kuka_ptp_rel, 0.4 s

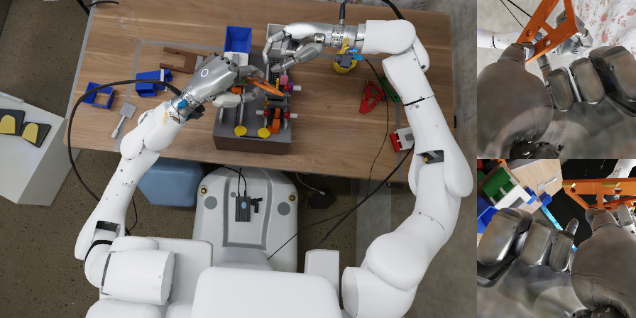R joints -6 -47 -43 -88 35 8 61, 486 -4 371, -63 60 -49, -76 -61 23, 16, tips -58 -147 234, -55 -171 234, -29 -143 139, -8 -144 134, 11 -149 126. L joints 65 37 1 -130 19 -22 -9, 421 13 391, 23 -83 -51, 80 -14 58, 4, tips -57 160 216, -58 172 217, -33 153 124, -12 156 120, 8 161 112. Camera 107 43 1037, 20 2 -98, 8 -100 0

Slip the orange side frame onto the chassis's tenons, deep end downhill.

R: PTP_REL {A1 1.77, A2 -1.47, A3 -3.14, A4 -0.02, A5 1.76, A6 1.17, A7 -1.33}
R: GRIP(19.3)
L: PTP_REL {A1 8.51, A2 -9.04, A3 2.82, A4 -1.85, A5 10.88, A6 2.75, A7 13.10}
L: GRIP(0.0)
